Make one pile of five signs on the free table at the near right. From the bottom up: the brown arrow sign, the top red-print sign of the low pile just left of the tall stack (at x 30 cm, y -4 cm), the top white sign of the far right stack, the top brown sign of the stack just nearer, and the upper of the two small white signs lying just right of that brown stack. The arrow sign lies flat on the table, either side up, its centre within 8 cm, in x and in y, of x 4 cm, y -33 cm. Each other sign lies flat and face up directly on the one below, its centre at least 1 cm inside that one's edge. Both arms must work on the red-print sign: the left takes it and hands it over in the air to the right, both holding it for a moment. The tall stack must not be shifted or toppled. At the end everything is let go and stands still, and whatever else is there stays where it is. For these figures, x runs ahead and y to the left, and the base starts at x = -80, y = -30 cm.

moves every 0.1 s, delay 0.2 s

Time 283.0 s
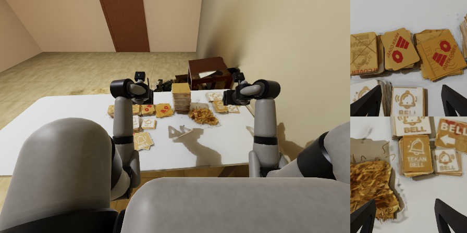C546 R570599376501573569600500498059e571596277 L463598378500572569600500499059e459596278

B518506499
B519505499
B519505500
B519505500
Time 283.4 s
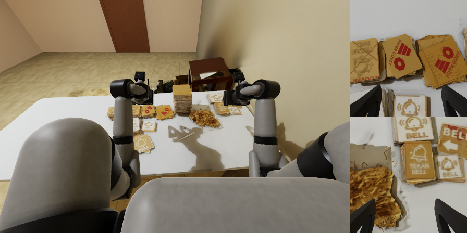C546 R573604380501573569600500499059e574601281 L466603381500572569600500500059e463601282

B519506499
B519506499
B519506500
B518506500
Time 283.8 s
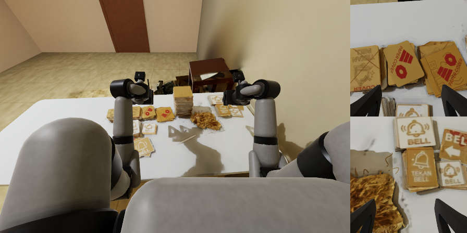C546 R569602376500573569600500500059e571600276 L461602376499572569600500501059e460600276

B518505499
B518505499
B519505500
B519506500
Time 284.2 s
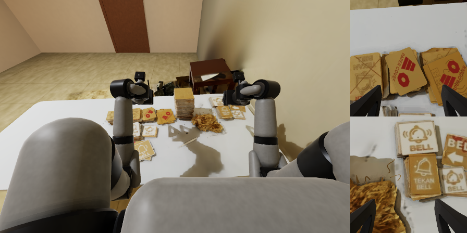C547 R570604376501573569600500499059e570601277 L462603378500572569600500499059e459601278

B519506499
B519506499
B519506500
B519505500
